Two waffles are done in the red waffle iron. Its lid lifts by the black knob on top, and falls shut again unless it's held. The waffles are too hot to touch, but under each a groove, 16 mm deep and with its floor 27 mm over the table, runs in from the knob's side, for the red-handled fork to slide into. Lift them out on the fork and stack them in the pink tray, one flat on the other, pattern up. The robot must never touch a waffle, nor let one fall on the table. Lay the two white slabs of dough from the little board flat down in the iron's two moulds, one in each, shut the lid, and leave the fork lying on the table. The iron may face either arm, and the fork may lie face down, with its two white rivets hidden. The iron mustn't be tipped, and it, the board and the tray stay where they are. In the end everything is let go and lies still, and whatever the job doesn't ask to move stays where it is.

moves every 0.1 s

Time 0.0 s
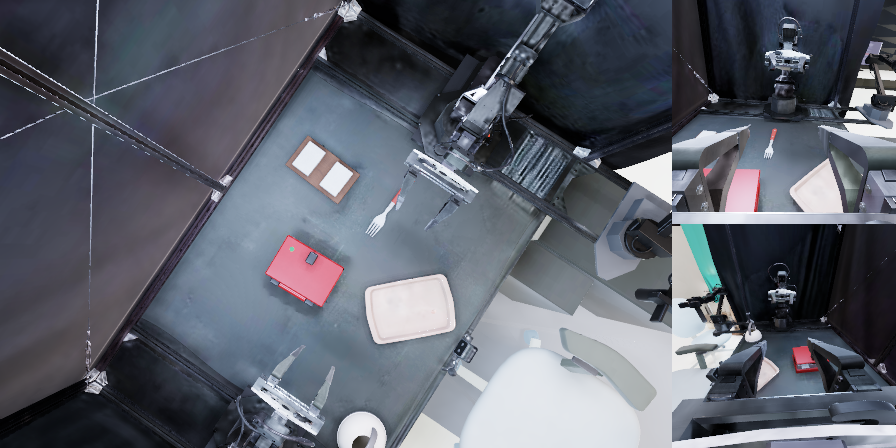C587 R535723267443504418418500557063 L492728193554503584416506554063

R496515501504501499481
R492530502508502497481
R488539502511503496489
R490530502508503497500
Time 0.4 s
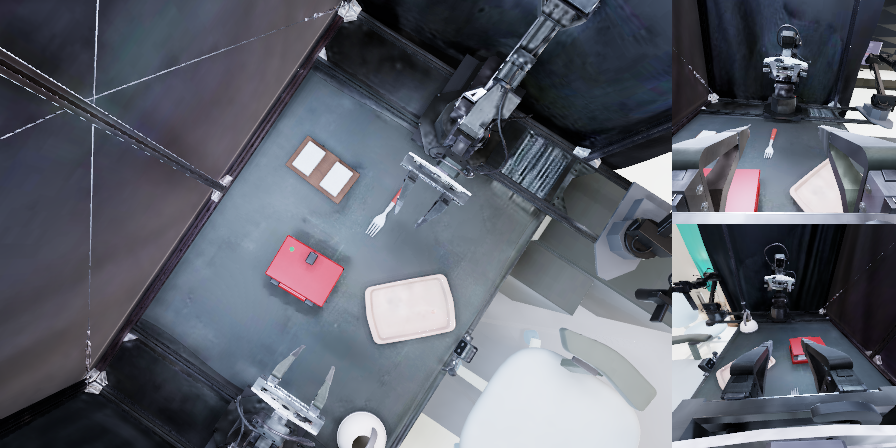C587 R533731267442513420419497558044 L492728193554503584416506554063

R492531504508502496500
R493535506509502495500
R490542508511502495500
R493530506508502496500
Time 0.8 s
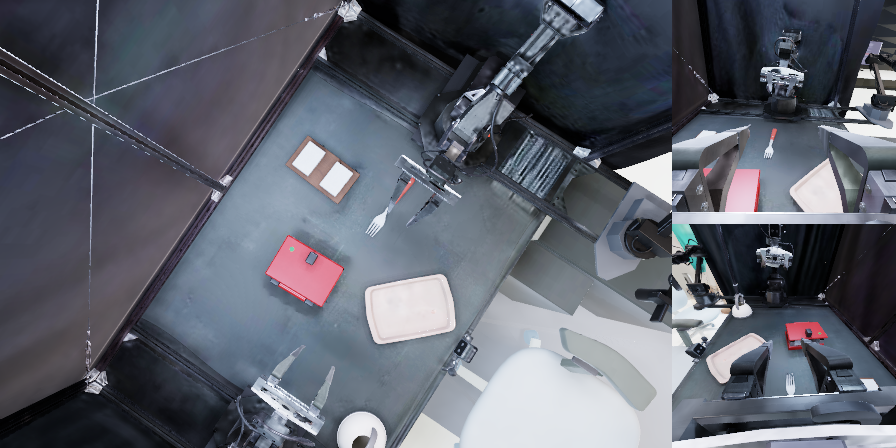C587 R531742269441525423420495560044 L492728193554503584416506554063

R495530507508502496500
R498535508509501494500
R498541511511501493500
R497530510508502495500
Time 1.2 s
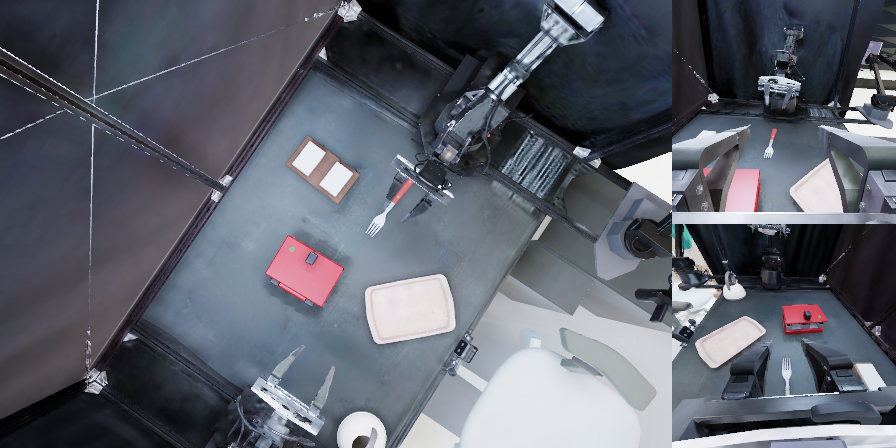C587 R530753272442537427420493560044 L492728193554503584416506554063

R500529510507501494500
R503534512508501492500
R502540515510502491500
R502530512507501494500
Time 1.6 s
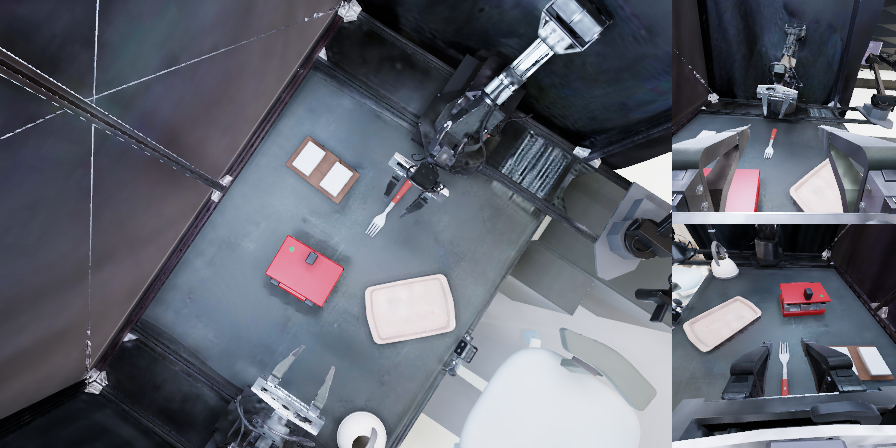C587 R531764275445549432420493560044 L492728193554503584416506554063

R505529512507501493500
R507532515507501491500
R509536517508501490500
R507528514507502492500
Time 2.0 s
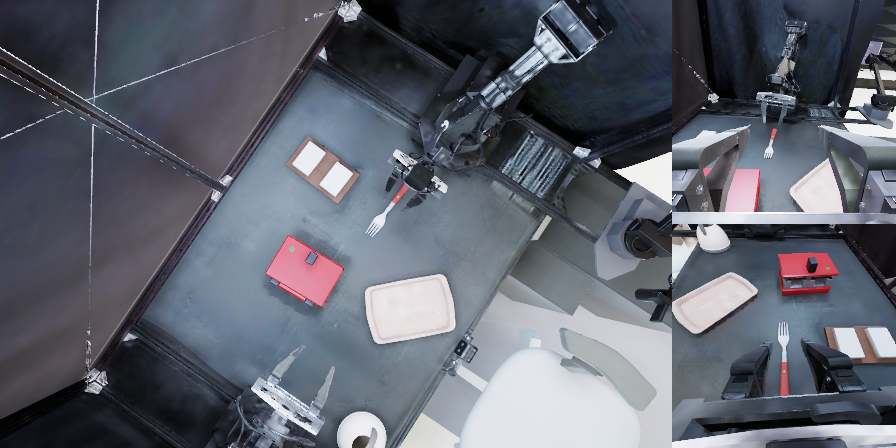C587 R532774280449559438420495560044 L492728193554503584416506554063

R508522512505501493500
R510520511505501493500
R509519511504501494500
R507516509504501495500
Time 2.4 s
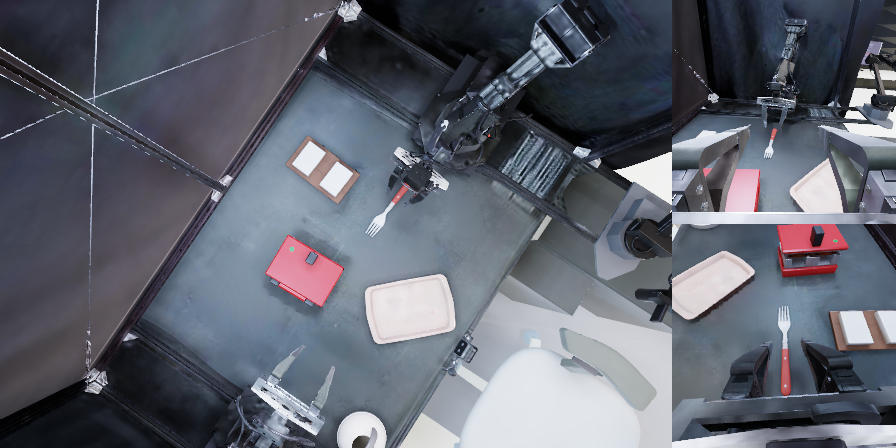C587 R535779283453565441420497560044 L492728193554503584416506554063

R506513508503501495500
R505511507502501496500
R504510507502501496500
R505509506502501496500
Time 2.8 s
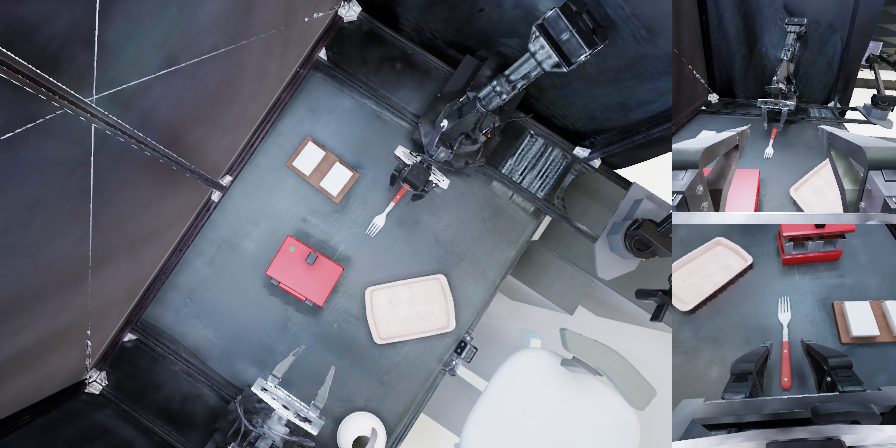C587 R536783284456569443420499560044 L492728193554503584416506554063

R504509506502501496500
R505509505502501497500
R503507504
R502504503
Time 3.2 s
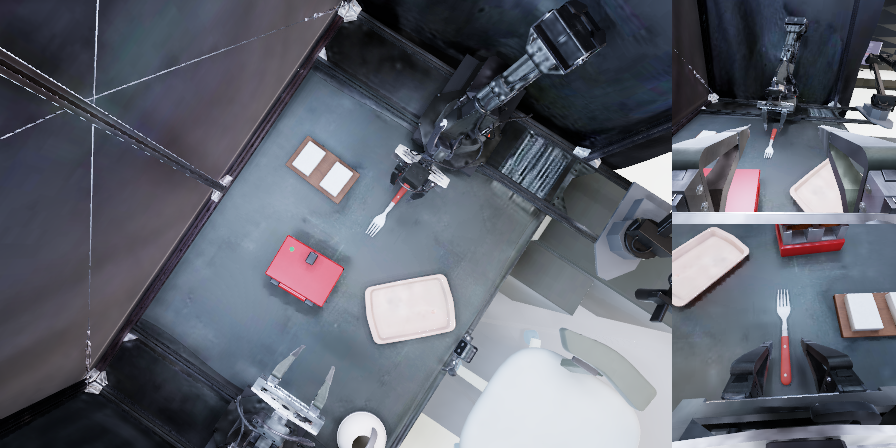C587 R537785286457572445421499561044 L492728193554503584416506554063

R502503501
R502502501
R502502501
R503502501
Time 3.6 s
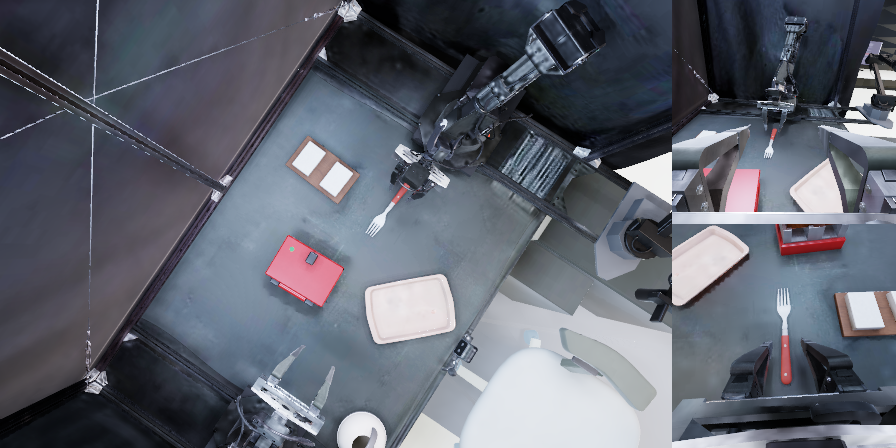C587 R537785286457572445421500561044 L492728193554503584416506554063

R501501501
hold
hold
hold
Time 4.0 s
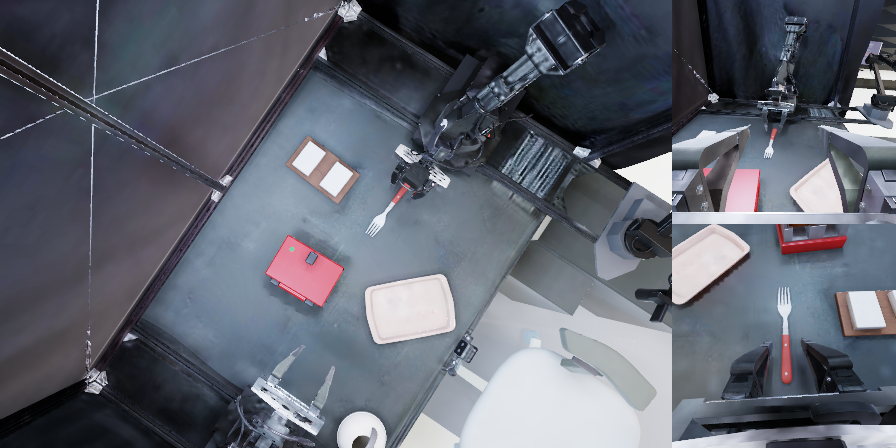C587 R538785286458572445421500561044 L492728193554503584416506554063

hold
R500504500 L503502513494499505481
R500509500 L507503526488497511481
R500513500 L508502536485496514489
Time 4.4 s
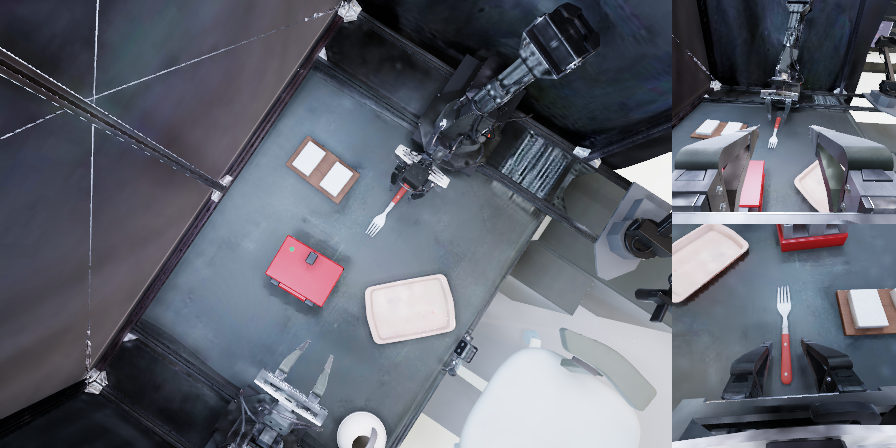C587 R538787286458572445421500561044 L493731198551516584414504552045

R500515500 L508502537485496514500
R499516499499502499500 L507503536485497514500
R499516500 L506504535485497514500
R500510500 L505505534485497514500
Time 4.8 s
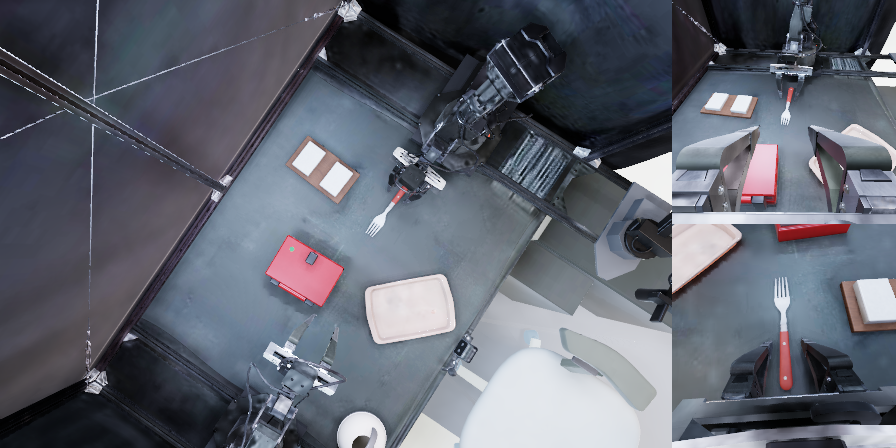C587 R537793286457572445422501563044 L495735210543543580412498548044

R501503500 L504506534485497514500
R503502501501499500460 L502507532484497513500
R503502501501499500460 L501508531484497512500
R503502501501499500470 L499509529484498512500
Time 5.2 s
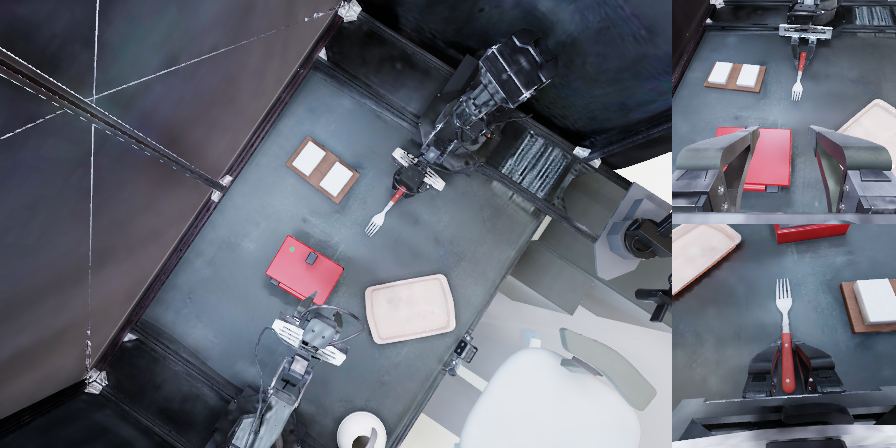C587 R536793286456571445422501563015 L495741220530566568412493546044

R503502502501499500486 L499509528484498511500
R503492502501499499486 L498509526484499511500
R503482502501499499486 L497511524484499511500
R499477501 L496512522483499510500
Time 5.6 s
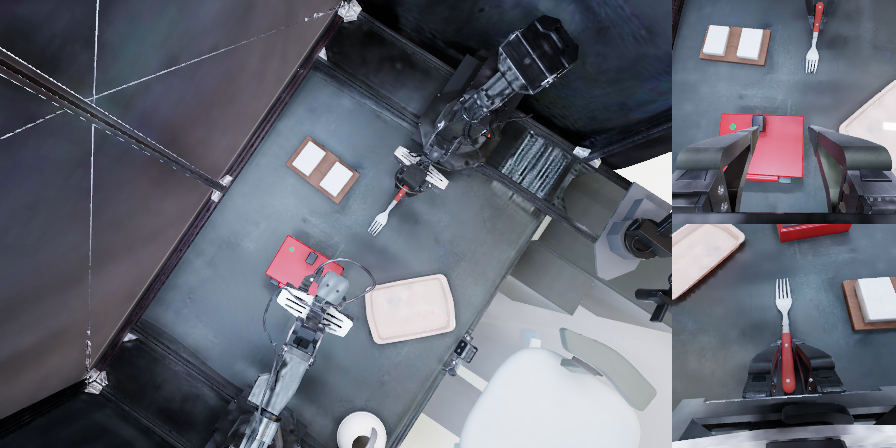C587 R539790286459573445422503562015 L493749228518584551413490547044

R495478500 L496511521483499510500
R491481498500499503490 L495510519484499509500
R488482497500498503490 L493511517484499509500
R485483496500498503490 L493511514483500508500
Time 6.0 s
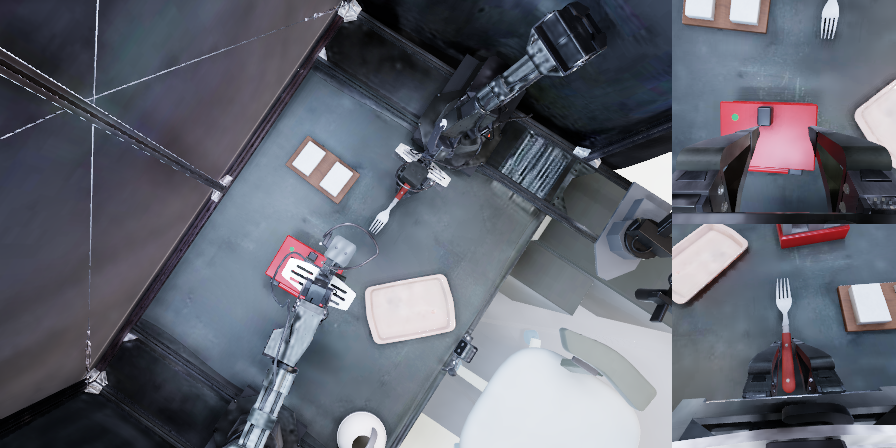C587 R538786287460574446422503562015 L491757233505596528414490549044

R482484496500497503490 L491512512482500508500
R471483496501495503490 L491511510483500508500
R461483497501495502490 L490511509483499508500
R458485498501494501490 L492506507486500506500
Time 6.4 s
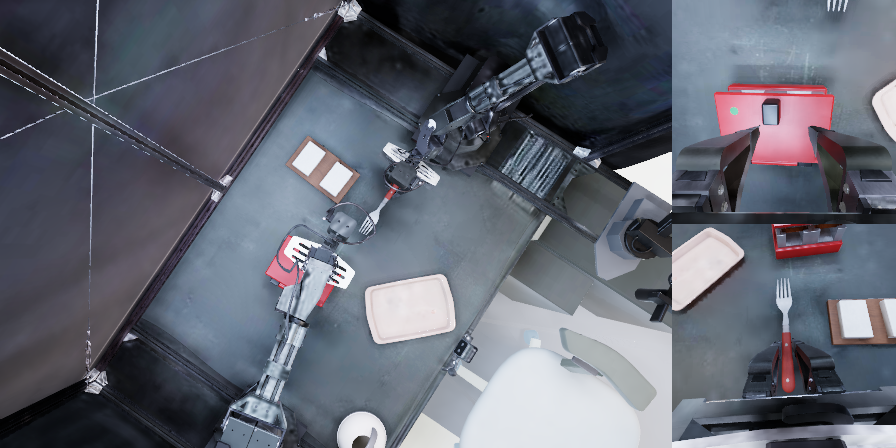C587 R530782287462575445419502558015 L487765236494600503415493551044

R461486498501494501490 L493500505490500504500
R466487498501495501490 L494495504493500502500
R471488498500496501490 L496493503495500501500
R475488498500497502490 L498491503497500501500
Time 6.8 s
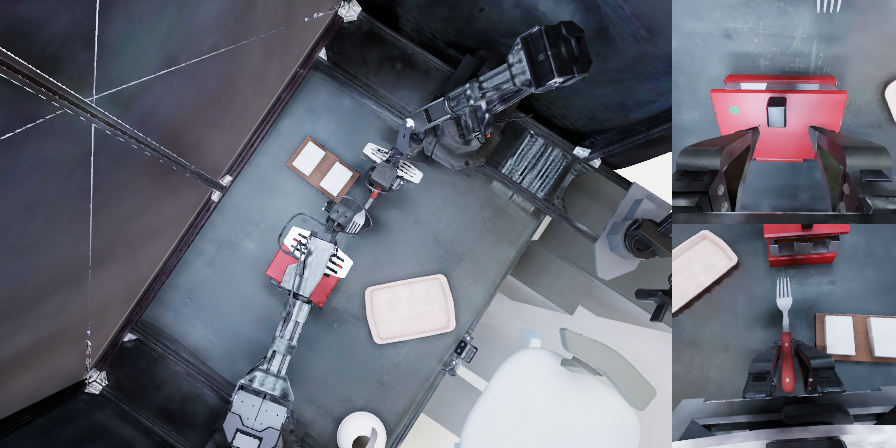C587 R520780286467576445415502553015 L485769236489599490415496552044

R481490498 L499488503
R487491498 L498489502499500500500
R490492498 L498490502498500501500
R491492498 L496491502497500501500
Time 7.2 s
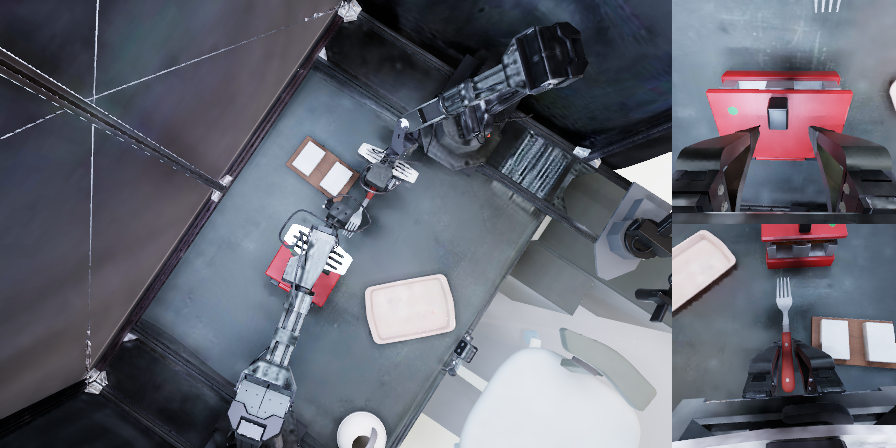C587 R518780286468577445414501552015 L484771236487598484415497552044

R491492498 L497491502497500501500
R492492499 L496491502497500501500
R492492499 L496490503497500500500
R494495499 L498488503
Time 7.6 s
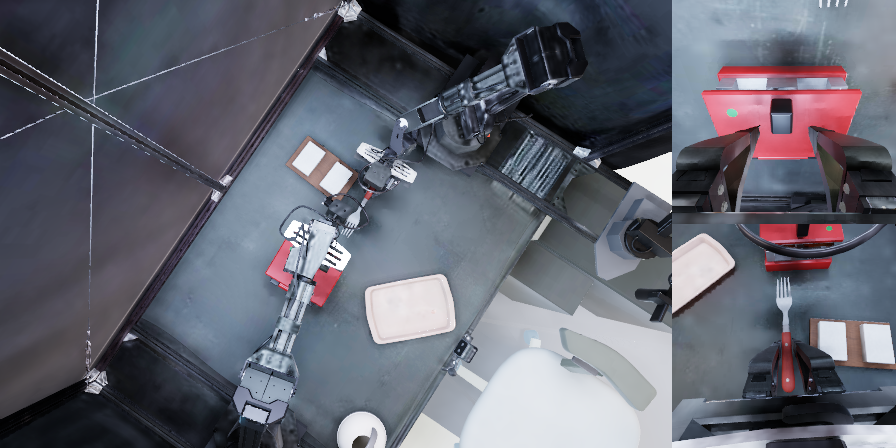C587 R517779286467576444415501552015 L483773236484596476415499553044

R496496499 L499485503
R498497499 L501484503503500499500
R498498499 L501483502503500499500
L501483502503500499500
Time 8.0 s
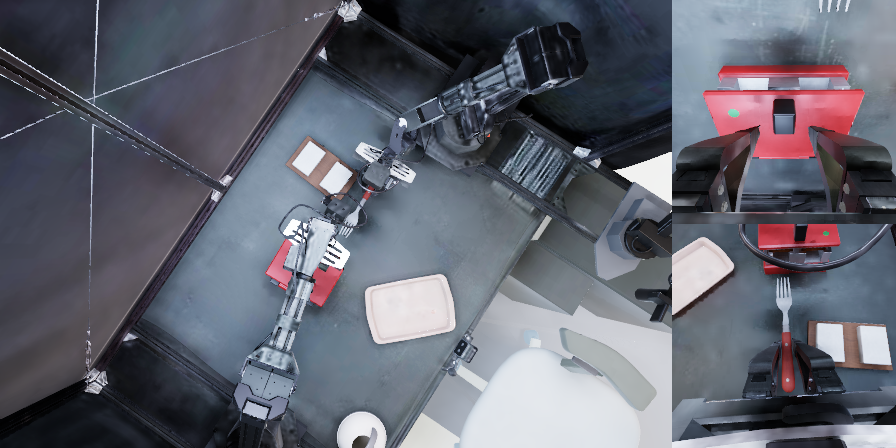C587 R516778286466576444415501553015 L482773236484595475415500552044

L501484502503500499500
L501486502503500499500
L501489501503500499500
L501493500
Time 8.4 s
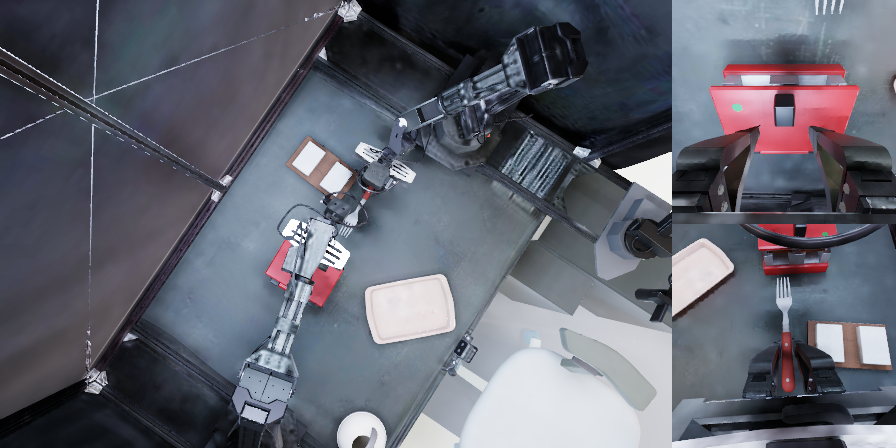C587 R516778286466576444415501553015 L483770237485596477415499552044

L500498500
hold
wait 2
L501509500
L501518500
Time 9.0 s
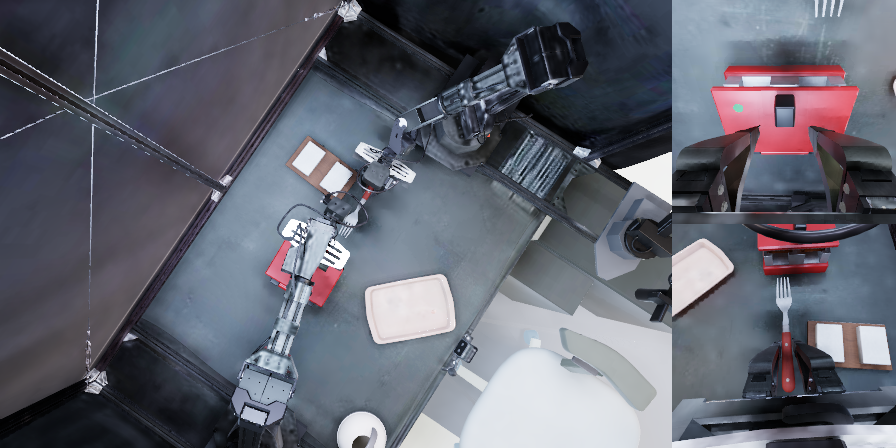C587 R516778286466576444415501553015 L483770237485596478415499552044

L501522500
L501525499
L500523499
L499522498
